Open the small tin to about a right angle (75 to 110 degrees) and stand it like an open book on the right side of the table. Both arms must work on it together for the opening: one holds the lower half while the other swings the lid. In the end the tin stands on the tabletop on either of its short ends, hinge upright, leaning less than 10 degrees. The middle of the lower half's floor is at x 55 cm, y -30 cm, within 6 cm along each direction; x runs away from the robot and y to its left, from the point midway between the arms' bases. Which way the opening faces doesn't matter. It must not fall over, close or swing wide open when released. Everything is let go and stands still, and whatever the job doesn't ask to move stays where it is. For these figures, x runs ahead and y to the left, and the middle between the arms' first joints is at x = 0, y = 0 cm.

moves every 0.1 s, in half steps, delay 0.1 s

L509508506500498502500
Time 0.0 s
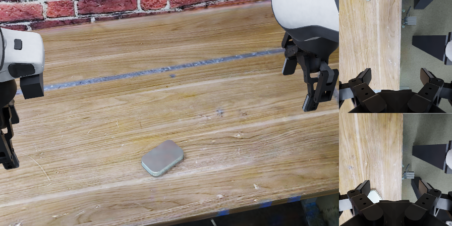C548 R554639385498600500520500402085e581555270 L434641357501600500522500402085e458556241

L519516515498496501500
L545540536495490505500
L564556550494484507500
L584568568493482511500
L592570572493482511500
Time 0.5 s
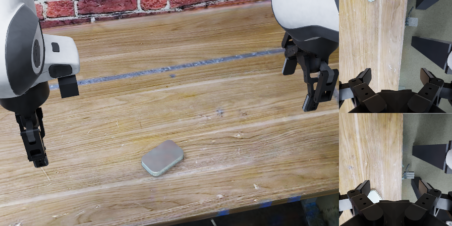C548 R554639385498600500520500402085e581555270 L444650364497600497530498405085e458552253

L595570576491482510500
L595570576491482510500
L592568578493482513500
L590570577495480513500
L591574575495480513500
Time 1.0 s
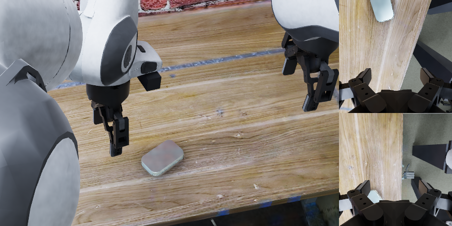C548 R554639385498600500520500402085e581555270 L469668382488599488546495411085e457549286

L589576575494480515500
L587578573494478517500
L585582572491476519500
L563576556494480517500
L541570543494482515500
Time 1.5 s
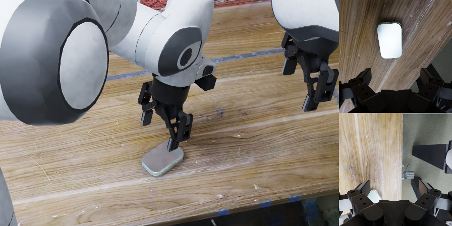C548 R554639385498600500520500402085e581555270 L492689399479596479563497422085e458561322

L518544521498490510500
L508528510
L499512504
L497504503
hold
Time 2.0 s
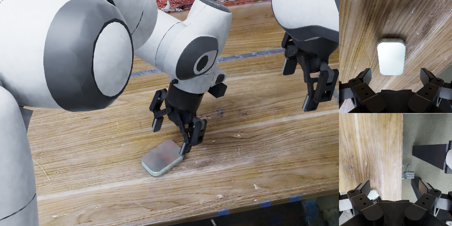C548 R554639385498600500520500402085e581555270 L496698403475594476568500426085e461571334

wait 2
L500520508
L501538513500504500500
L501554515
L503554515
L500536510
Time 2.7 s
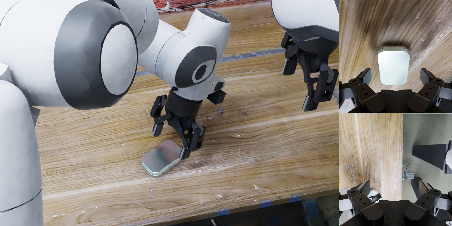C548 R554639385498600500520500402085e581555270 L496706405474594476566499425085e462575337

L501524506
L500510502502502500460
L500504502502502500460
L500502500500500500460
L498502500500498500460
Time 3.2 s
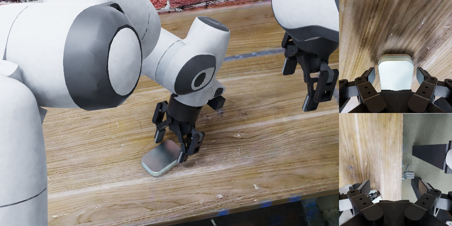C548 R554639385498600500520500402085e581555270 L497711406474594477565500424072e463578340

L500500500500500500460
L500502498500500500460
L500474498500500500460
L500446500500500500460
L499418498
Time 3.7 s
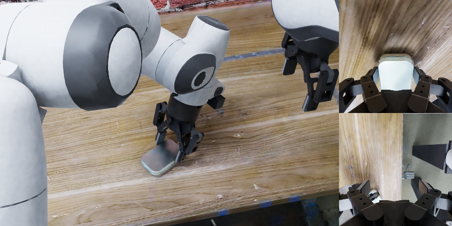C548 R554639385498600500520500402085e581555270 L496708406474594478566500425060e463577339

L499414496
L499454496
L499488498
L500508498
hold
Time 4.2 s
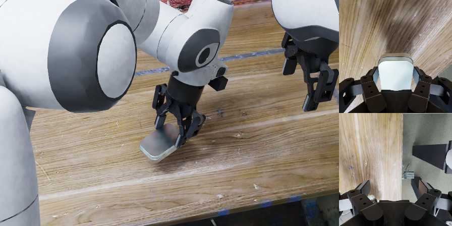C548 R554639385498600500520500402085e581555270 L496696406474594477566500424060e462571333

L500496502
L500496500
hold
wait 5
R501504506501502504500 L502492500499494496490
R501508515503502511500 L503486503500488492490
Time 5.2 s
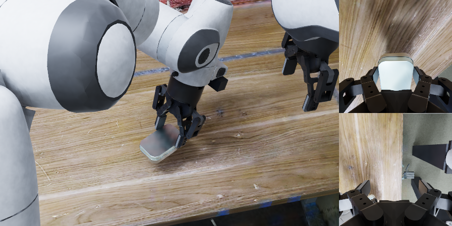C548 R554639386498600500520500402085e582555270 L497696406474594477566500425060e461571333

R504520536507506524500 L508478508496466481490
R506528551508510535500 L516476512494448472490
R512540571510512546500 L527474523486434464490
R511544581511510550500 L538470530483428461490
R514550588510510552500 L555470538473428460490
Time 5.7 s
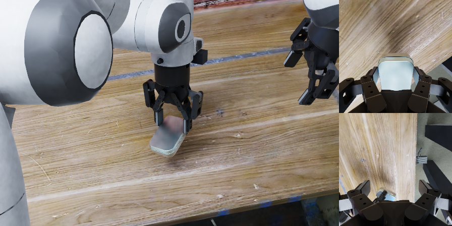C548 R556645397470595508510511401085e584553278 L500689409507594467589479460060e455571334

R516548588508512553500 L558472543466430463490
R515544590508510553500 L563472552457432463490
R515542590508510553500 L566472559455434464490
R512542587506508553500 L568470560449440465490
R510538585506508553500 L572470561444444466490
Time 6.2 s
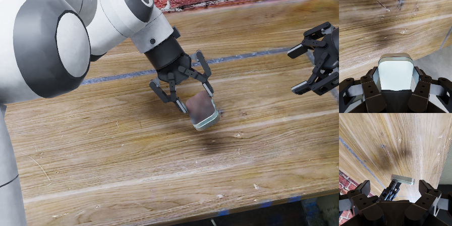C548 R560658418432571518492518402085e586550308 L515681421560569460580449532060e448583344

R508532578506506553500 L573470563439450465490
R502528570506506553500 L570472566437454464490
R494520558503504554500 L567470565431462463490
R490512551503504554500 L563470563429466462490
R483502535501502546500 L552474550440478467490
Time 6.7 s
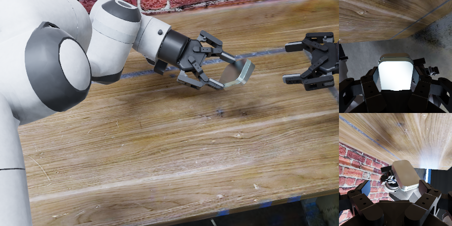C548 R560665435408530525478513403085e570560348 L533673436592521466539467586060e445605355

R482500524502502535500 L540482538453484474490
R485494513501502521500 L525484525469492484490
R492494508501502515500 L514490518480496489490
R497498503 L504498507491500496490
L503502505
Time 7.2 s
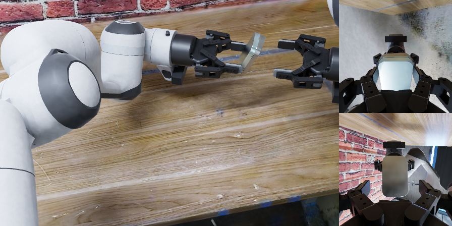C548 R557664439404508526474508404085e572569360 L540669443596494473526491596060e446620358

R501502502 L502504500
L502504500
L502504500
L502504500
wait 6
R485496504
R471490509
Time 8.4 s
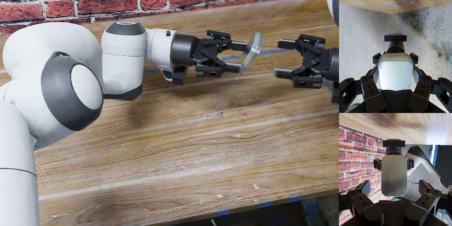C548 R556664439404506526474508404085e572570360 L541669444596493473526492596060e447621358

R458484512
R456482510500502498500
R470488505
R481494502
R492496500500500500460
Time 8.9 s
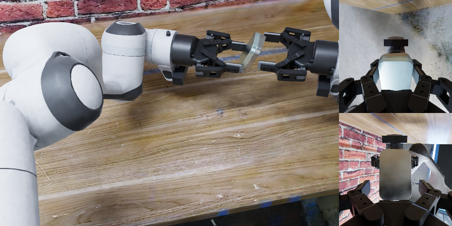C548 R548661442404507527474509404085e569567357 L541669444596493473526492596060e447621358

R496496501500500500460
R496496499500500500460
R498498500500500500460
R499500498500500498460
R498498500500500498460
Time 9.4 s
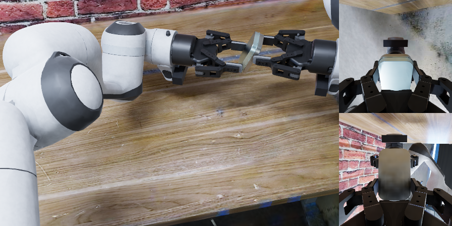C548 R547661442404507527474508404055e569567357 L541669444596493474526492596060e447621358

R498498500500500498460
R498498500500500500460
R500500498498506501490 L499500498502494499490
R502500499495514503490 L497500497502486499490
R505500495492532506490 L491498496507470496490
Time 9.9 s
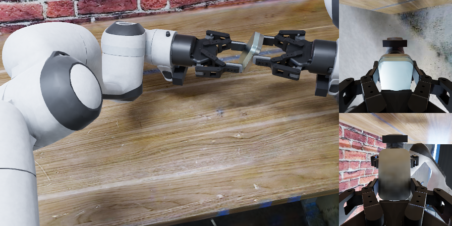C548 R547661442405507529471508404055e569566355 L541669444597493476524491597060e445619358

R506500491490544508490 L487496495512458495490
R508502485488550507490 L486496490512452493490
R506502485488548507490 L486496488512452493490
R505500489488548507490 L485496492512452493490
R505502489488548507490 L486498490512452493490
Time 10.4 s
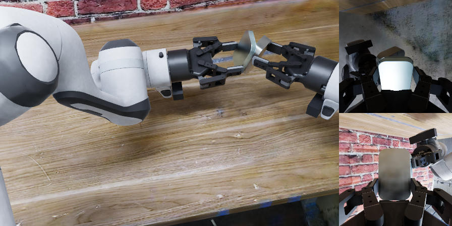C548 R550662440422506563437496422055e571557342 L538669444599488511487481597060e434603353

R503500488490544508490 L488498491510458494490
R502500490490538506490 L490498491509462496490
R501498496495526505490 L493498494507474498490
R499498498497516503490 L493498494504484499490
R498498500500506502490 L497500497
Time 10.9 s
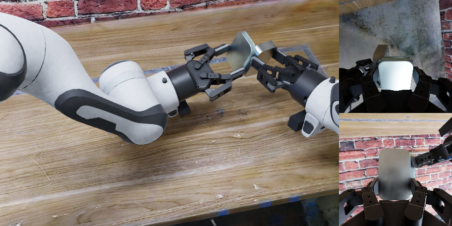C548 R551663437445509583417487446055e573551330 L536668442590481539457476587060e427599349

hold
hold
hold
hold
L499500498500500500525
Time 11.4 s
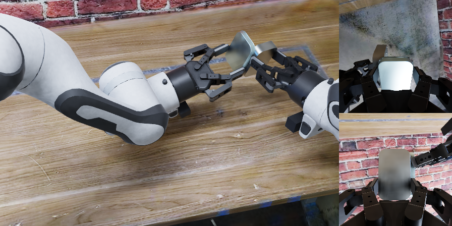C548 R550663437447509585415486449055e573551329 L535668442589481541455475586060e427598349

L499502498500500500525
L499502498500500500525
L496500499500500500518
L481500495500498500510
L470502489
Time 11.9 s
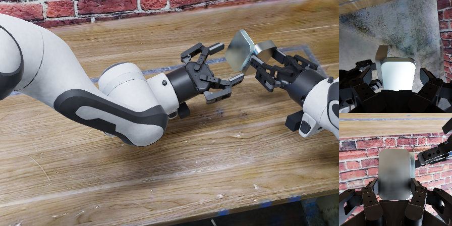C548 R550662437447509585415486449055e572551330 L535668442589481541455475586084e426597348

R501516502499500496490 L436484474
R505528505496498493490 L411466466
R511564515490496483490 L406452465
R515588522487494476490 L421452469
R516606527486492474490 L457468481
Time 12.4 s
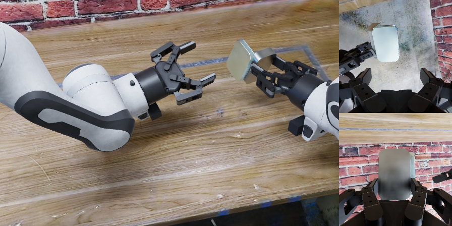C548 R551668438447515584415490448055e571553333 L518663436589481542454474585085e419589340

R512608526486492474490 L472482487
R510590519488494481490 L489494493
R505572512493496488490 L497498497
R503546505
R503530503
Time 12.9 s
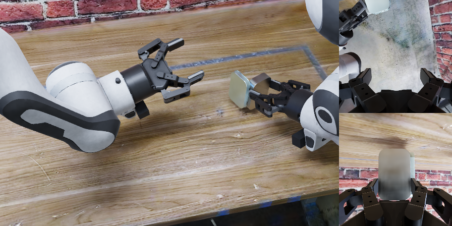C548 R554694442447535577417500444055e561563351 L511658433589481542455475585085e417583335

R501514504
R501510502
R501506502
R500504502
hold
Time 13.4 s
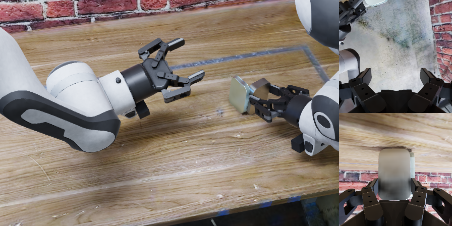C548 R555697442447535577417500444055e560566355 L512658433589481542455475585085e417583335

hold
hold
hold
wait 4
R500500500500500500530
R502500499500500500530
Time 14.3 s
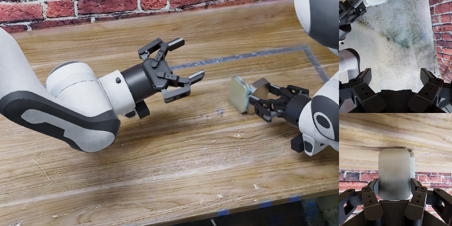C548 R555697443447535578417500444055e560566355 L512658433589481541455475586085e417583335

R502500499500500500530
R503498497500500500523
R507494487500500500514
R513488479500500500505
R526462459
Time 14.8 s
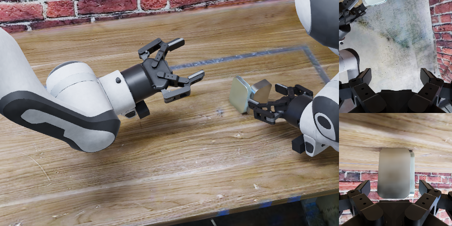C548 R556697442448535578417500444085e561565353 L512658433589481541455475586085e417583335

R536440445
R536430445
R527434455
R513458472
R509476480
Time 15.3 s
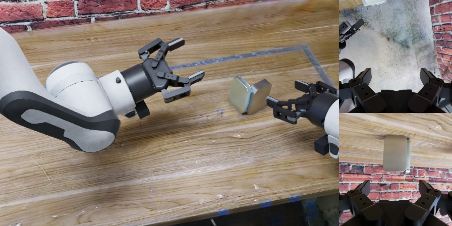C548 R563684432448534578417501444085e570555339 L512658433589481541455475586085e417583335

R505492489
R501498496
hold
hold
hold
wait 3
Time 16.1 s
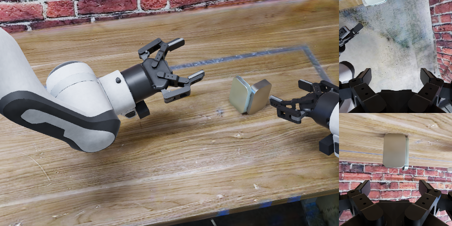C548 R564681429447534578417500444085e573553335 L512658433589481541455475586085e417583335

hold
hold
hold
hold
hold
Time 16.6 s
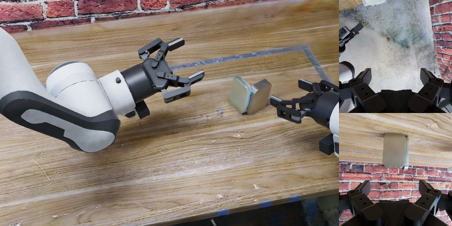C548 R564681429447534578417500444085e573553335 L512658433589481541455475586085e417583335

hold
hold
hold
hold
hold
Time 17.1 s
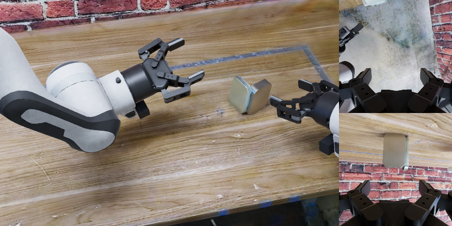C548 R564681429447534578417500444085e573553335 L512658433589481541455475586085e417583335

done
